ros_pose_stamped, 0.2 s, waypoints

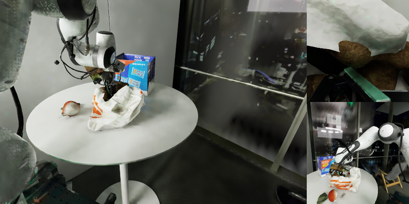R 669 236 68, 21 17 -96, 52 81 26, 72. Camera -52 -331 460, 83 34 -44, 39 -92 4
pose: {position: {x: 0.6689, y: 0.2362, z: 0.0681}, orientation: {x: 0.284, y: 0.949, z: 0.114, w: 0.079}}
gripper: {position: 0.0723}

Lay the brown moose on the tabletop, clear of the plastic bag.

pose: {position: {x: 0.6665, y: 0.2372, z: 0.0699}, orientation: {x: 0.285, y: 0.948, z: 0.116, w: 0.077}}
gripper: {position: 0.0722}
